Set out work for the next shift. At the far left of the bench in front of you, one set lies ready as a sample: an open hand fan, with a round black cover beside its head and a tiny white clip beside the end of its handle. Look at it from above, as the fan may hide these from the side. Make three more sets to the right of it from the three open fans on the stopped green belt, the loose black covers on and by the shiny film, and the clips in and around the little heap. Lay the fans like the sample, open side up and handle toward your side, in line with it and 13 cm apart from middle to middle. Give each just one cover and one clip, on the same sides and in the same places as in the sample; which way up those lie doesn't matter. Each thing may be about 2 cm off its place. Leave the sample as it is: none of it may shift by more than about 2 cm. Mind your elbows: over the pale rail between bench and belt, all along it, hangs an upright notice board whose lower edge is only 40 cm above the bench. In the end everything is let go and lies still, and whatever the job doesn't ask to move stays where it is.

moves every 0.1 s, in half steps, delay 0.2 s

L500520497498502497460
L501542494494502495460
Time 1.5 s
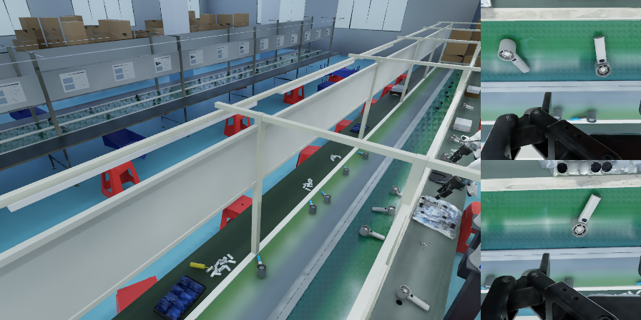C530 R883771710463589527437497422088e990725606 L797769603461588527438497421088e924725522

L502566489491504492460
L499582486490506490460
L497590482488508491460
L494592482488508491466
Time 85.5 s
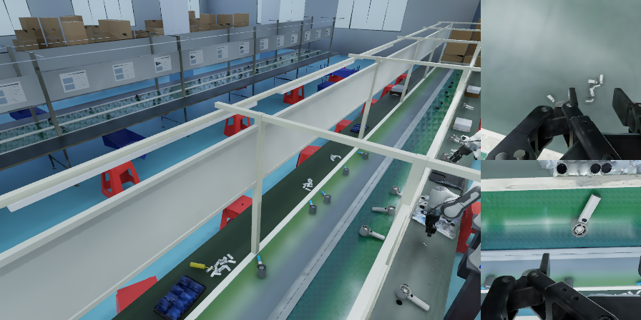C530 R883771710463589527437497422088e990725606 L814848606506599490472492404042e871698560

L557482588502516496500
L560482588502516496500
L562482588500516497500
L569482583500516497500
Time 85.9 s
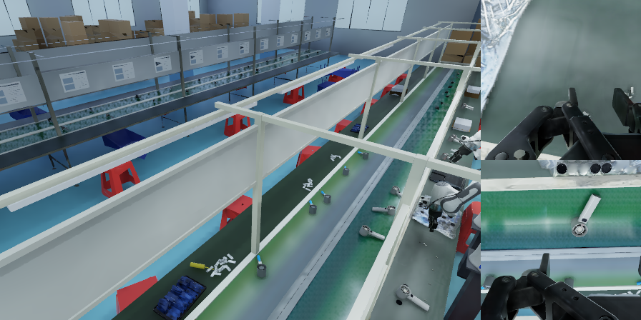C530 R883771710463589527437497422088e990725606 L823848614507599489461493408042e873698561

L572482581500516497500
L577482575500516497500
L581482569500516497500
L584482567502516499500
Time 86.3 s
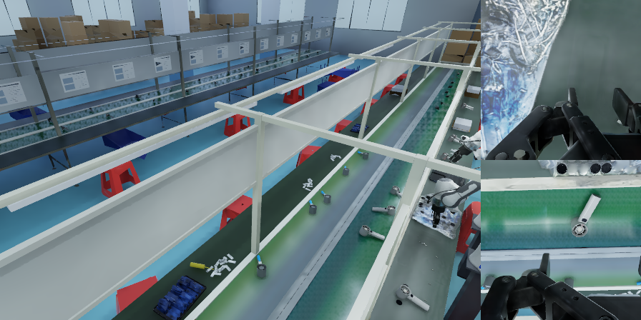C530 R883771710463589527437497422088e990725606 L834846624506599487449492415042e875698562

L587482564502516499500
L589484563503516498500
L591484564504516499500
L591490564506516498500
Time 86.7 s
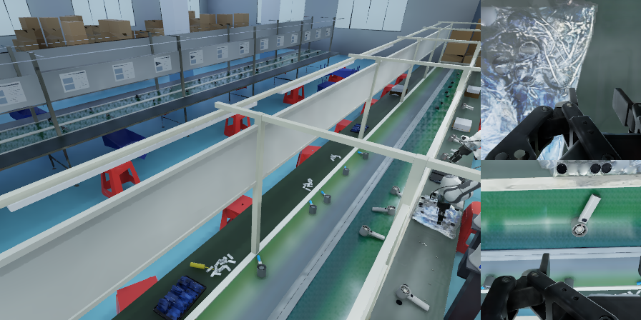C530 R883771710463589527437497422088e990725606 L845845629504599485440491421042e877698562

L594496564507516500500
L593506565509516498500
L592516568512516499500
L591530569513514497500
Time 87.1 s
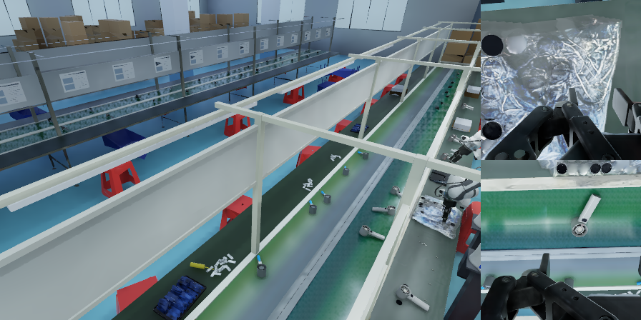C530 R883771710463589527437497422088e990725606 L859845635501599485429491430042e879698562

L591542569515514496500
L589552568515512496500
L584554564514510495500
L570548555511506494500
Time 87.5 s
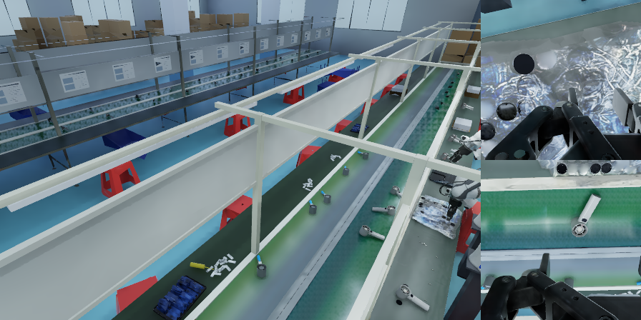C530 R883771710463589527437497422088e990725606 L869846639499599489422492437042e880698564

L560542552509504496500
L551534554509504496500
L547530552510502497500
L543526550509502498500
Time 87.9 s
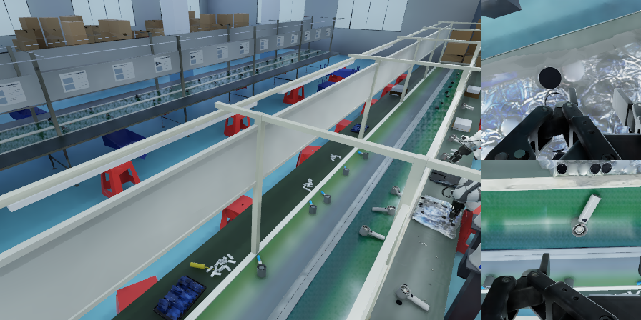C530 R883771710463589527437497422088e990725606 L879853643499600493418495444042e879699573

L541522547508500497500
L536518543508498497500
L536516543508498497500
L534516542508498497500
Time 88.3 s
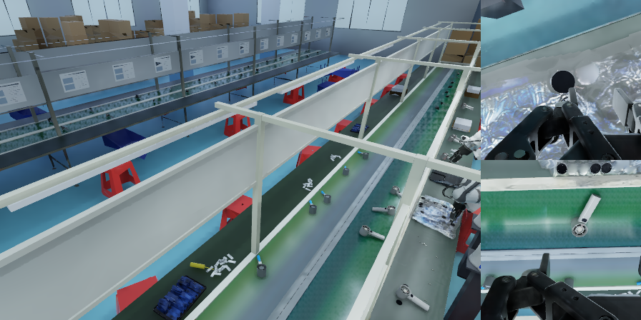C530 R883771710463589527437497422088e990725606 L882856645498600494416495447042e879700578

L537518542508498497500
L537518542508498494500
L535516539508498494500
L528512537506496495500
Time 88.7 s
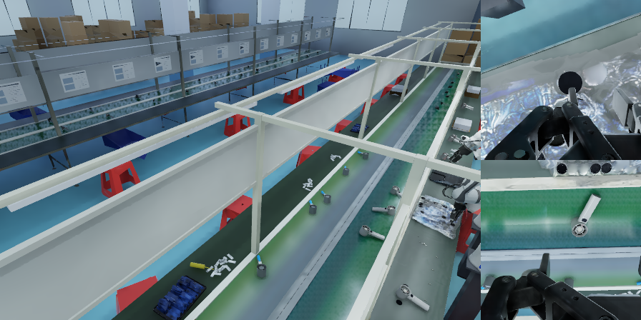C530 R883771710463589527437497422088e990725606 L884857646497600495415495448042e878701580

L524510535506496495500
L524506535506496495500
L524506535506496495500
L522506529505496496500
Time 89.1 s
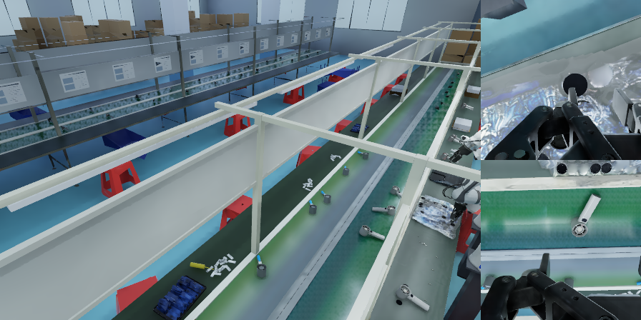C530 R883771710463589527437497422088e990725606 L885858646498600495414496449042e878701581

L515506519
L507506510
L501502502
L497500500
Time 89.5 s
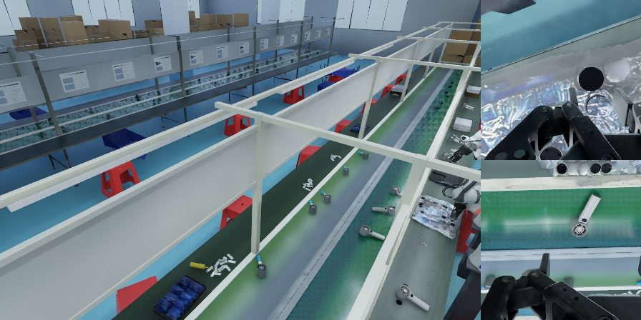C530 R883771710463589527437497422088e990725606 L888859651499600498415499447042e878702584

L496498498
L496496498
L496496498
L496496498
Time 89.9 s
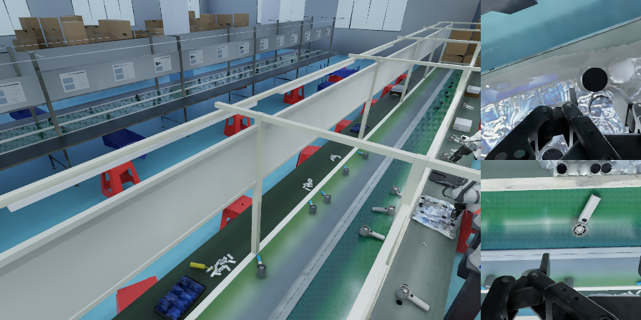C530 R883771710463589527437497422088e990725606 L888859651500600498415499447042e877702585

L496496498
L496496498
L496496498
L496496498
L496496498
L496496498
L495498496
L496500495
L496500495
L498500494
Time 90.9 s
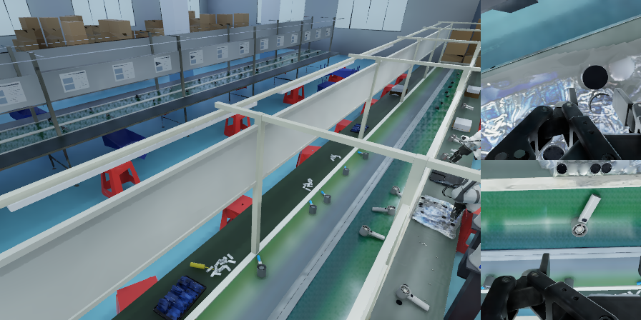C530 R883771710463589527437497422088e990725606 L888859651500600499415499447042e877702585

L498500497
hold
hold
hold
L500506497
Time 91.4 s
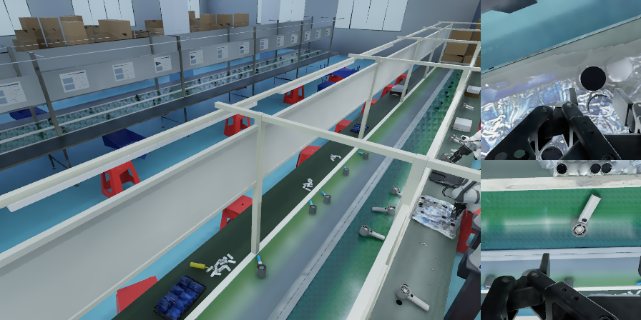C530 R883771710463589527437497422088e990725606 L888859651499600499415499447042e877702585

L504512495
L504514495
L508518497
L510522497
L513524500
L516528501
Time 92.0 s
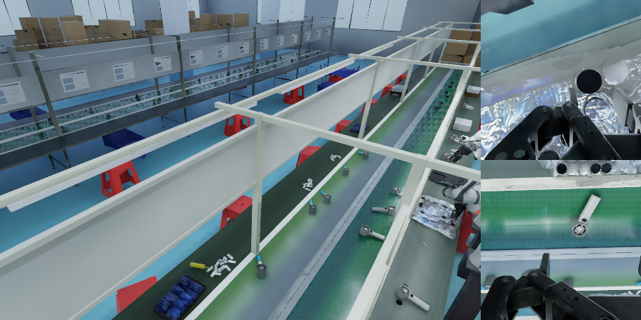C530 R883771710463589527437497422088e990725606 L887859650498600498415498447042e877702585

L516530501
L517528502
L517526502
L516526505
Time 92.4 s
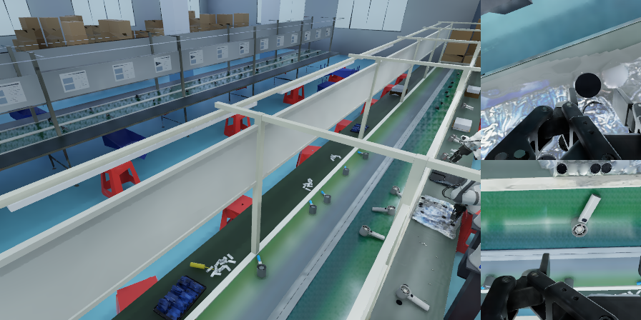C530 R883771710463589527437497422088e990725606 L887861649498600498415497447042e877703586

L515524506
L515522506
L513522507
L514520509
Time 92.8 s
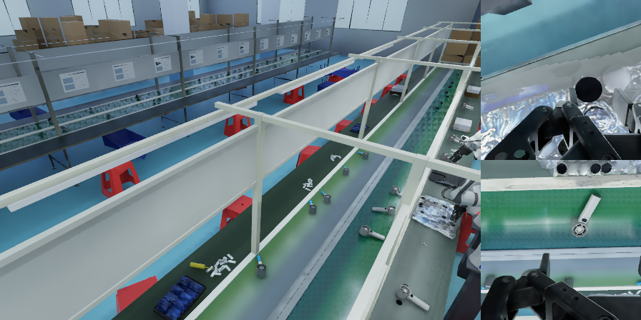C530 R883771710463589527437497422088e990725606 L887863648498600498415497447042e876703588

L513522510
L513522510
L513522510
L514522512
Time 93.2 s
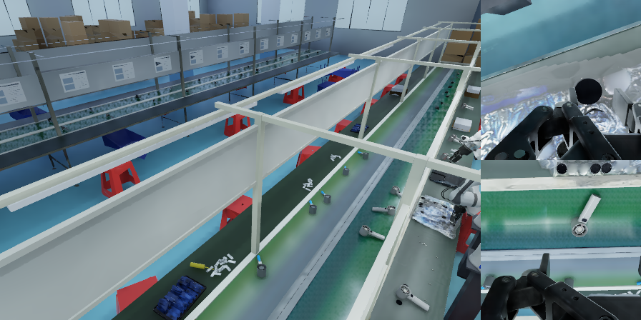C530 R883771710463589527437497422088e990725606 L887864648498600498415497447042e876704589

L514522512
L513522513
L514522515
L514522515
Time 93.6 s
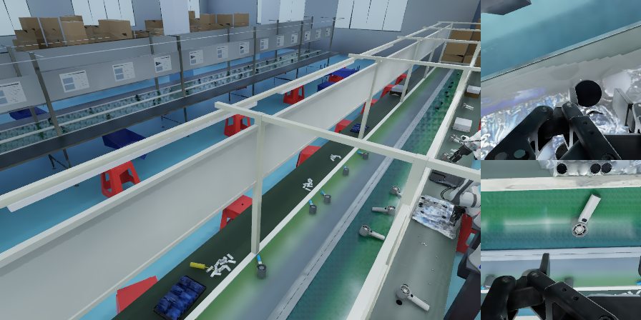C530 R883771710463589527437497422088e990725606 L887865648498600498415497447042e876704591

L514522515
L512522516
L512524516
L511524514
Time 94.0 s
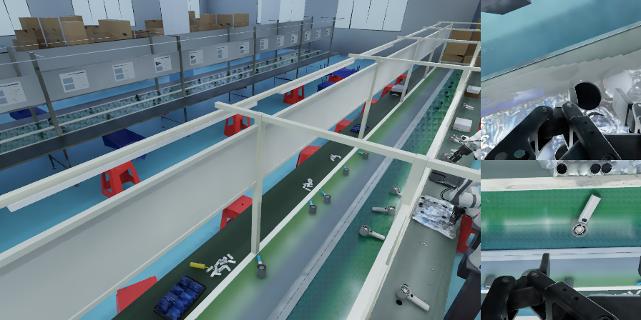C530 R883771710463589527437497422088e990725606 L887866648498600498415498447042e875705592

L511526514
L510526513
L508526511
L500500500500500500500
